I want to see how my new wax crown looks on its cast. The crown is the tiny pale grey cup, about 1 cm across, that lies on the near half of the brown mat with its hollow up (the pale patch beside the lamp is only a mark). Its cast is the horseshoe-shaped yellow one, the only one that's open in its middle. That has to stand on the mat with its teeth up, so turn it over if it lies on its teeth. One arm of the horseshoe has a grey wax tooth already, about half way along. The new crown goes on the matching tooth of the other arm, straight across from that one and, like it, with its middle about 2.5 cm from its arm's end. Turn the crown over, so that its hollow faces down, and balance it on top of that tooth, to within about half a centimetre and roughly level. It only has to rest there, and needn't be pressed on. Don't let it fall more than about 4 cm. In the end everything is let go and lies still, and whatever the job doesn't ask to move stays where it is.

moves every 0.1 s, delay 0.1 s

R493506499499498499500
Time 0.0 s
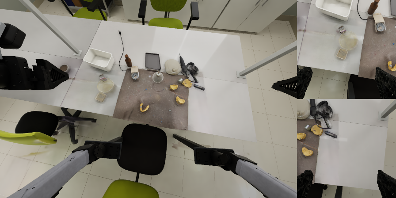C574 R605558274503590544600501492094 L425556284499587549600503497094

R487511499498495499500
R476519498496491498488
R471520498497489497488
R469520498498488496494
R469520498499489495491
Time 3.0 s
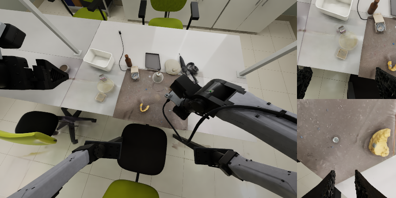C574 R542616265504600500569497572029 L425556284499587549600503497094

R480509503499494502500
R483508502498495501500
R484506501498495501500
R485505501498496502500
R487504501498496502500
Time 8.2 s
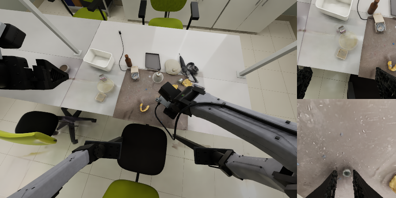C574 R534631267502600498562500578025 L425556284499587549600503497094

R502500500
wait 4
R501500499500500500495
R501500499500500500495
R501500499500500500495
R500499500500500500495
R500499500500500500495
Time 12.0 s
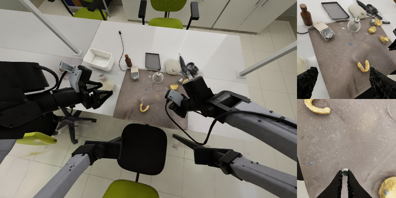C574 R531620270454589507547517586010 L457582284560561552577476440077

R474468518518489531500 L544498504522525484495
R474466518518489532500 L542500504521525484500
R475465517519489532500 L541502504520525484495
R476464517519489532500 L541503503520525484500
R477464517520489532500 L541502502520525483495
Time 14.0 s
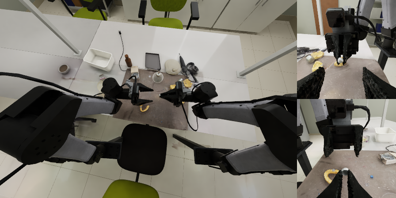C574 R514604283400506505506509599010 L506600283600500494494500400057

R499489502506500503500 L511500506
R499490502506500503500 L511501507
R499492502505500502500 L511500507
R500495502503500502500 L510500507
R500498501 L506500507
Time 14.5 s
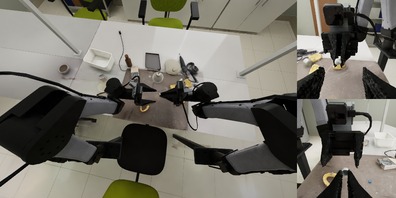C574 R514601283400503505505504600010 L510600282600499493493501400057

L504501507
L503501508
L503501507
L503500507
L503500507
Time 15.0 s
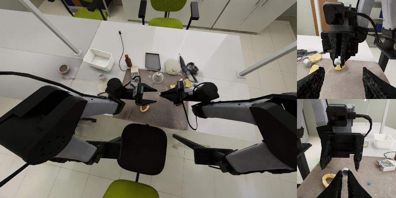C574 R514601284400502505505503600010 L510600282600499494494501400057

L502500506
L501500503
hold
hold
hold
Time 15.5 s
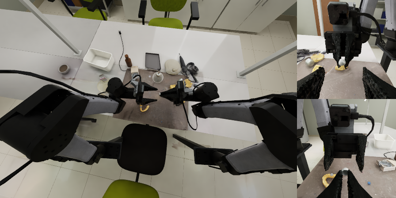C574 R514601284400502505505503600010 L511600284600499495495500400057

hold
L501500500
L502499500
L504498501
L506498502
L506498502
L505500502
L502501501
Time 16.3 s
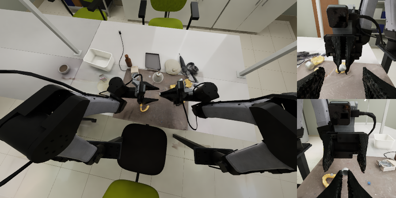C574 R514601284400502505505503600010 L513599284600498495495502400057

L501502501
L500503501
L500503501
L500503501
L500503501
L500503500
L500502500
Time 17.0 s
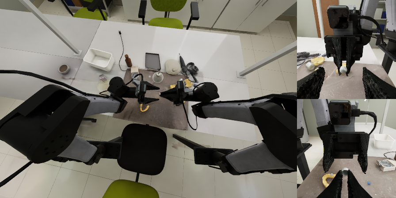C574 R514601284400502505505503600010 L513599285600499495495502400057

hold
hold
hold
hold
hold
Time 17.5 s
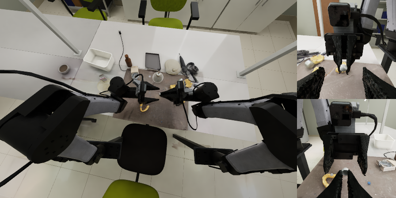C574 R514601284400502505505504600010 L513599285600499495495500400057

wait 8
L500499500501500500495
L500499500501500500495
L500499500501500500495
L500499500501500500495
L500499500500500500495
L500499500500500500495
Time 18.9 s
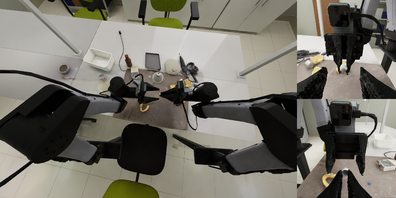C574 R514601284400502505505504600010 L513599285600499495495500400049

L500499500500500500495
L500499500501500500495
L500498500501500500495
L500498500501500500495
L500498500501500500495
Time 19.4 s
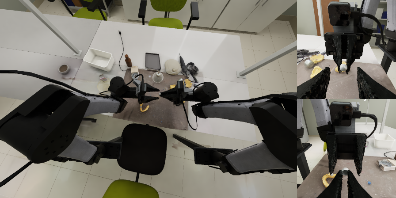C574 R514601284400502505505504600010 L513600285600500495495499400041

L500497500501500500495
L500497500502500499495
L500497500502500499495
L500497500502500499495
L500497500502500499495
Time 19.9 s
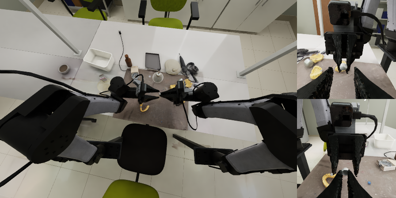C574 R514601284400502505505504600010 L513600285600500495495498400032

L500497500502500499495
L500497500502500499495
L500497500502500499495
L500497500502500499495
L500498500501500500495
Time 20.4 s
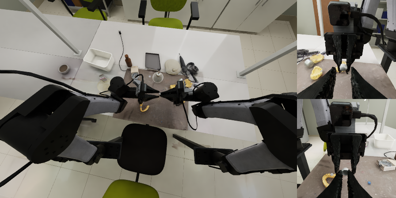C574 R514601284400502505505504600010 L513600285600500495495499400024

L500499500500500500495
L500499500500500500495
L500501500499500500495
L500501500499500500495
L500501500499500500495
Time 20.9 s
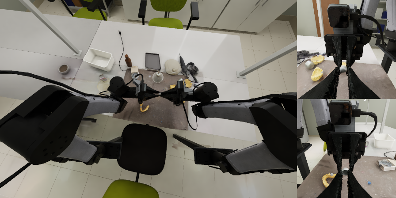C574 R514601284400502505505504600010 L513599285600499495495501400015

L500501500499500500495
L500501500499500500495
L500501500499500500495
L500501500499500500495
L500501500499500500495
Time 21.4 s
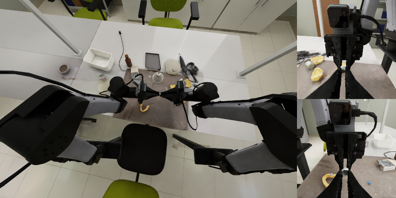C574 R514601284400502505505504600010 L514599285600499495495501400008

L500501500499500500495
L500501500499500500508
hold
hold
hold
L500501500500500500540
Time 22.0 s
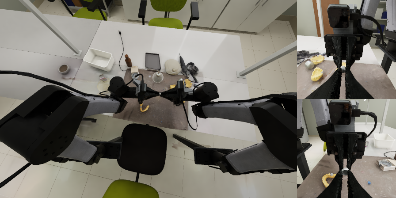C574 R514601284400502505505504600010 L514599285600499495495500400008

L500501500500500500540
L500502500500500501530
L500503500499500501509
L500503500499500501505
L500503500
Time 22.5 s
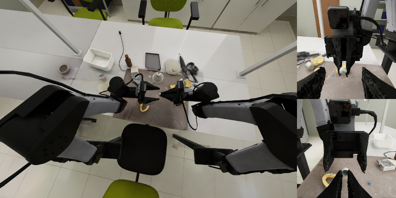C574 R514601284400502505505504600010 L514598285600499495495501400055

L500503500
L500503500
L500503500
L500503500
L500502500
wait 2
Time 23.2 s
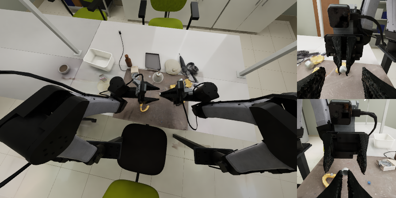C574 R514601284400502505505504600010 L514599285600499495495500400056

hold
hold
hold
hold
hold
L501500500
hold
hold
hold
hold
hold
L501500501
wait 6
L500501501500500500495
L500501500500500500495
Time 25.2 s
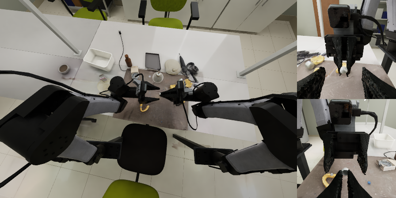C574 R514601284400502505505504600010 L514599285600499495495500400055

L500501500500500500495
L500502500500500500495
L500502500500500500495
L500501500500500500495
L500500500500500500495
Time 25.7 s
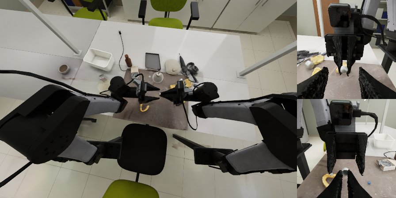C574 R514601284400502505505504600010 L514599285600499495495500400046

L500499500500500500495
L500499500500500500495
L500499500500500500495
L500499500500500500495
L500499500500500500495
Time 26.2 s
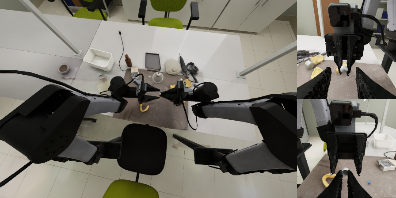C574 R514601284400502505505504600010 L514599285600499495495500400038

L500499500500500500495
L500499500500500500495
L500499500500500500495
L500499500500500500495
L500499500500500500495
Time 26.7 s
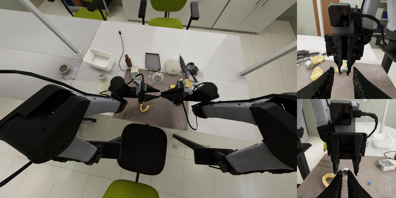C574 R514601284400502505505504600010 L514599285600499495495500400029

L500499500500500500495
L500499500500500500495
L500499500500500500495
L500499500500500500495
L500499500500500500495
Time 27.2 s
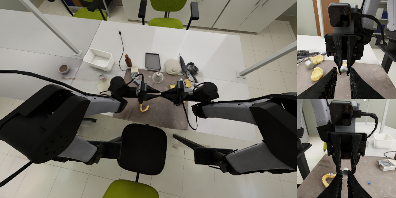C574 R514601284400502505505504600010 L514599285600500495495500400021

L500499500500500500495
L500499500501500500495
L500499500501500500495
L500499500501500500495
L500498500501500500495
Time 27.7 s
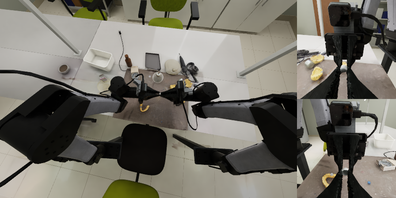C574 R514601284400502505505504600010 L514599285600500495495499400013

L500499500501500500495
L500499500501500500495
L500499500501500500508
hold
hold
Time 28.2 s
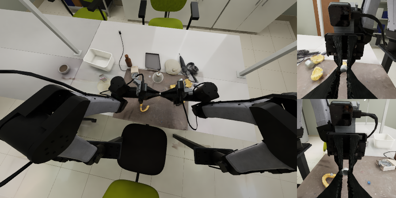C574 R514601284400502505505504600010 L514599285600500495495500400013

hold
L499499500
hold
hold
L498499500
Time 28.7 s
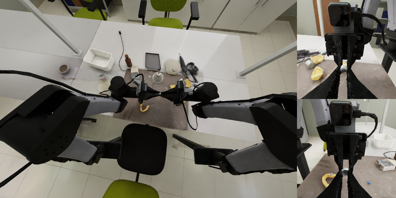C574 R514601284400502505505504600010 L514599285600500495495500400012

L498499500
L499499499499501499508
L500499498
hold
hold
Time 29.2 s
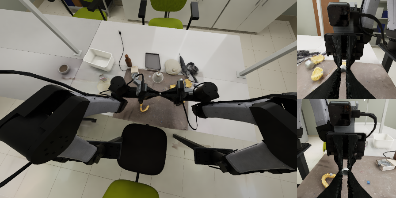C574 R514601284400502505506504600010 L514599285600500495495500400010

hold
hold
hold
hold
hold
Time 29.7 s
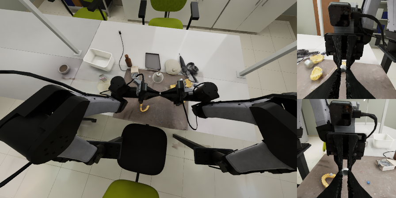C574 R514601284400502505506503600010 L514599285600500495495498400010

hold
hold
hold
hold
hold
